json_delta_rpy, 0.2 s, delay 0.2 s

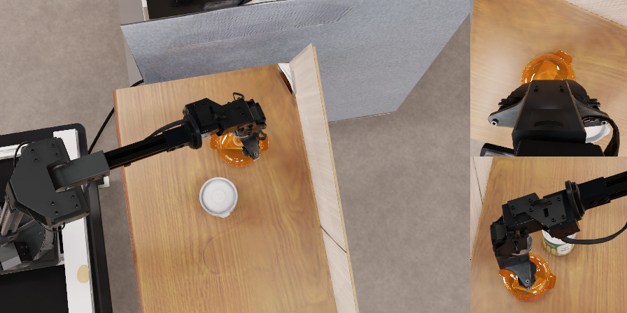R 396 125 77, 3 1 -100, 38 -92 0, 41. Camera 364 -52 915, 2 17 -99, 99 -12 0

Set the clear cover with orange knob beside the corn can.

{"arm": {"position": {"x": -0.4, "y": -0.1, "z": -0.9}, "rotation": {"roll": 0.0, "pitch": -0.5, "yaw": 0.0}, "grip": 0.00}}
